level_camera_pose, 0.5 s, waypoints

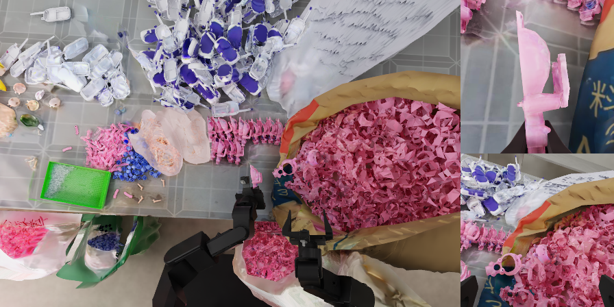R 235 1170 -32, 5 28 96, 96 -28 3, 99. L 97 1427 53, 30 78 55, 93 -37 2, 12. Camera 1509, 0 99 13, 100 0 0
R559792242505528596596472503099 L524857263530578555593463502012

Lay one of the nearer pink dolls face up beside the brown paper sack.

L525856252554569548573433514007
